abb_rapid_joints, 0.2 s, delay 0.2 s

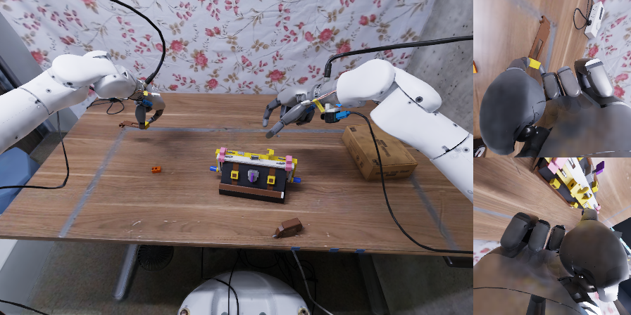R joints -31 -44 -29 -116 -15 -26 50, 543 -60 192, -21 49 -85, -97 -3 22, 52, tips -46 -130 238, -45 -194 239, -13 -138 139, 5 -143 129, 24 -149 124. L joints 6 51 51 -79 63 -25 -38, 667 337 113, 5 55 -83, 96 -25 -10, 21, tips -54 152 223, -54 183 224, -25 148 130, -6 153 123, 13 163 111. Camera 39 18 617, 69 2 -73, 1 -100 -1
T_ROB_R: MoveAbsJ [-30.6,-44.5,-28.7,-116.0,-14.6,-26.3,50.0], vmax, fine, tool0;
T_ROB_R: g_MoveTo 51.8;
T_ROB_R: Set_thumb [-45.5,-130.2,237.6];
T_ROB_R: Set_index [-44.6,-194.2,238.6];
T_ROB_R: Set_middle [-12.8,-138.5,139.2];
T_ROB_R: Set_ring [4.9,-143.4,129.4];
T_ROB_R: Set_little [24.1,-148.9,124.0];
T_ROB_L: MoveAbsJ [6.3,51.1,51.1,-79.4,62.9,-24.6,-37.8], vmax, fine, tool0;
T_ROB_L: g_MoveTo 21.4;
T_ROB_L: Set_thumb [-53.9,152.4,223.0];
T_ROB_L: Set_index [-54.0,182.8,224.1];
T_ROB_L: Set_middle [-24.8,147.6,130.0];
T_ROB_L: Set_ring [-5.9,152.6,122.5];
T_ROB_L: Set_little [12.6,163.0,111.1];

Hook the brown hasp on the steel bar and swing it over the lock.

T_ROB_R: MoveAbsJ [-30.6,-44.4,-28.7,-116.0,-14.6,-26.2,50.0], vmax, fine, tool0;
T_ROB_R: g_MoveTo 54.2;
T_ROB_R: Set_thumb [-45.5,-130.4,237.5];
T_ROB_R: Set_ring [4.9,-143.5,129.3];
T_ROB_R: Set_little [24.0,-148.9,124.0];
T_ROB_L: MoveAbsJ [1.9,51.5,50.9,-80.4,59.4,-35.6,-34.8], vmax, fine, tool0;
T_ROB_L: g_MoveTo 0.0;
